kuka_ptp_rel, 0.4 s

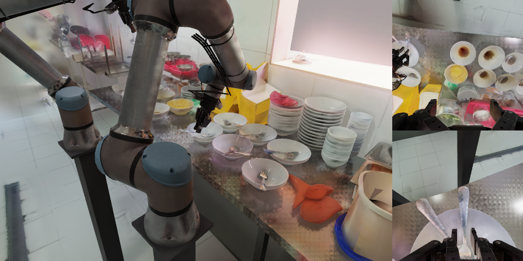R joints 106 -62 104 -115 -75 42, 433 37 65, -34 17 -93, 45 89 0, 25. L joints 73 -126 112 -103 -82 -16, 379 365 470, 48 0 -88, -3 100 -1, 88. Camera -281 -689 598, 61 63 -47, 72 -70 0

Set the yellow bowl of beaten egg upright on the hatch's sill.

R: PTP_REL {A1 2.37, A2 -2.79, A3 -0.10, A4 -5.45, A5 1.64, A6 6.05}
R: GRIP(34.1)
